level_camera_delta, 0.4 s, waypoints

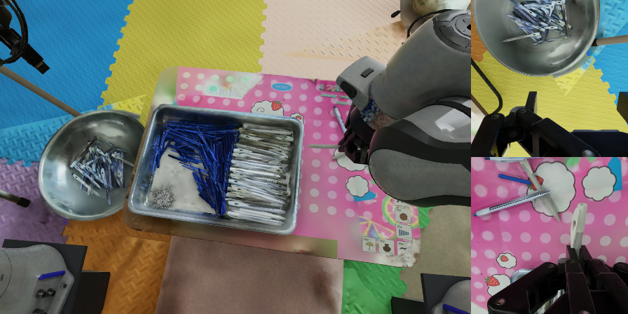R 207 590 249, -7 100 5, -12 4 -99, 9. L -497 544 458, 0 100 0, -77 0 64, 89. Camera 984, -4 93 36, 100 5 0

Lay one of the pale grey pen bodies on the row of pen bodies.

R354516497497501507492 L500500500500500500500
